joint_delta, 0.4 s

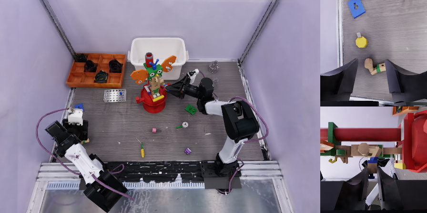R joints 15 102 47 55 -49 89, 366 -42 213, 42 91 1, 1 1 -100, 18. L joints 47 39 24 -32 29 41, 187 417 98, 77 12 -63, -1 -98 -20, 58. Camera -171 7 968, 49 -1 -87, -1 -100 0

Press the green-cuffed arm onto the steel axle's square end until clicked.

R500500500500500500482 L698428415479562494499
